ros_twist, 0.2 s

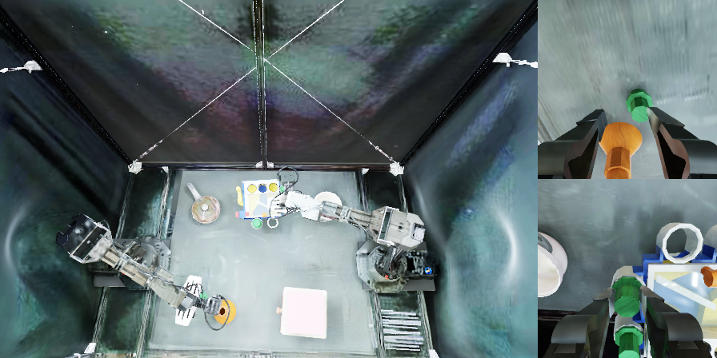R 192 -92 146, 25 2 -97, -7 100 0, 23. L -140 242 82, 0 0 -100, 98 -19 0, 42. Camera -188 -37 1241, 41 1 -91, 1 -100 -1

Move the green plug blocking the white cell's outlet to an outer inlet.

right_twist: {linear: {x: -0.016, y: -0.001, z: 0.063}, angular: {x: 0.00, y: 0.00, z: -0.01}}
right_gripper: {position: 0.000}
left_twist: {linear: {x: 0.002, y: -0.002, z: 0.000}, angular: {x: 0.00, y: 0.00, z: 0.00}}
left_gripper: {position: 0.042}
